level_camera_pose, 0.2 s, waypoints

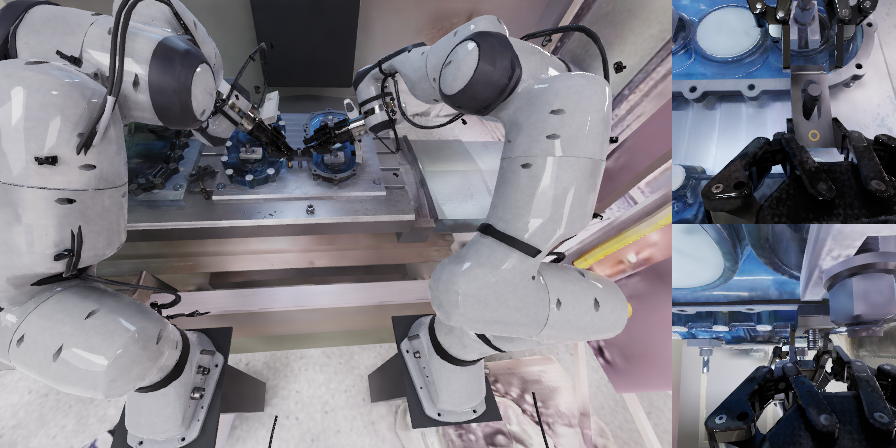R -76 590 755, -90 42 -6, 7 1 -100, 41. L -136 624 749, 64 77 5, 7 0 -100, 41. Camera 683, 4 81 58, 100 -5 0
R481648439410542494507501400041 L466656437564577505507500400041

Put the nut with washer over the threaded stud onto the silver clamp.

R485644434411546493508500400042 L466657437564577505507500400001
